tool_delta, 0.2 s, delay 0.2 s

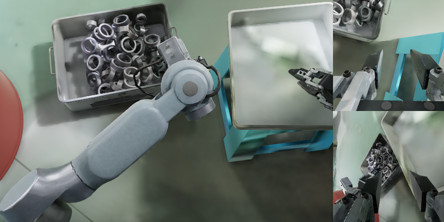R 267 706 344, -38 67 63, 65 68 -33, 38. L 58 874 455, 7 83 56, 87 -32 38, 37. Camera 1195, 0 93 36, 100 0 0

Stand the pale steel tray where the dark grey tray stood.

R510606512485517468499 L464563477494501534499
